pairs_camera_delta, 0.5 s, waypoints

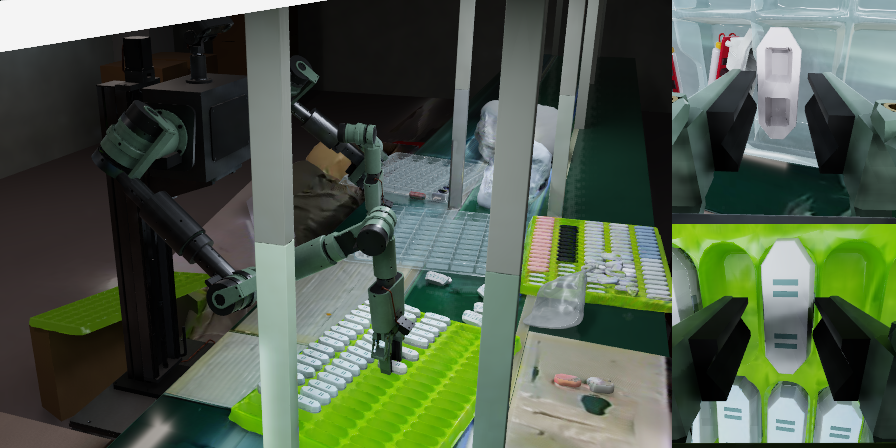R 117 291 1571, 9 90 43, -51 41 -75, 33. L 124 21 2291, 7 83 55, -27 55 -79, 26. Camera 846, 0 -94 -34

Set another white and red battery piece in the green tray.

R: position x=-1 y=-39 z=-15 rotation rx=-0.4 ry=-0.2 rz=+0.6 grip=+2 | L: position x=+0 y=+0 z=+1 rotation rx=+0.1 ry=-0.3 rz=+0.6 grip=+1
